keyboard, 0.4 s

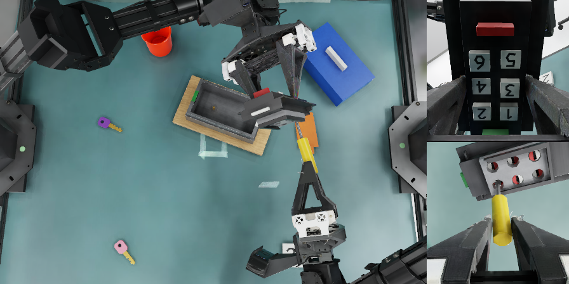R 145 577 80, -15 -4 99, -37 -93 -9, 15. L 98 564 189, 18 -3 -98, -79 60 -16, 48. Camera 769, -1 98 21, 100 1 0

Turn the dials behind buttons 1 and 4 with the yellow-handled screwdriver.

R> d2 f1 k4 q1 j26 x15 L> x44
